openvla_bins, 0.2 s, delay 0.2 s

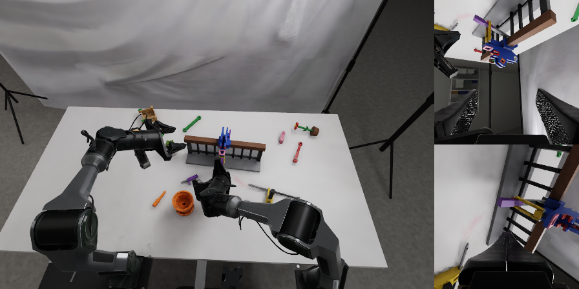R 29 110 891, 21 -25 95, -18 -96 -21, 0. L -136 -22 796, 73 -7 67, -51 -71 48, 74. Camera 910, 0 -57 -82

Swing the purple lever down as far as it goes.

124 125 131 127 142 76 0 128 128 128 128 128 128 189
